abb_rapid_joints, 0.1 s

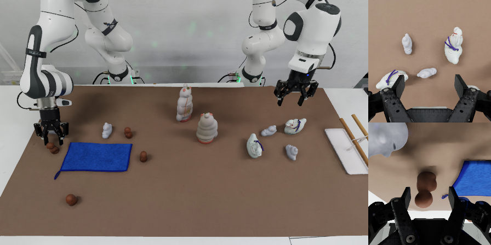R joints -13 6 -5 -137 107 168 61, 538 -616 43, 65 0 -76, 0 100 -1, 63. L joints 17 -27 -23 -132 -13 122 6, 492 395 262, 25 0 -97, -1 -100 0, 79. Camera 1036 -40 875, -59 2 -80, 1 100 2
T_ROB_R: MoveAbsJ [-12.9,5.7,-5.2,-137.4,106.5,168.0,60.7], vmax, fine, tool0;
T_ROB_R: g_MoveTo 62.8;
T_ROB_L: MoveAbsJ [17.1,-26.9,-23.2,-132.0,-12.6,122.2,6.4], vmax, fine, tool0;
T_ROB_L: g_MoveTo 79.0;

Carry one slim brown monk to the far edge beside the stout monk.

T_ROB_R: MoveAbsJ [-12.8,10.1,-5.4,-134.0,113.6,166.8,54.3], vmax, fine, tool0;
T_ROB_R: g_MoveTo 63.0;
T_ROB_L: g_MoveTo 78.6;
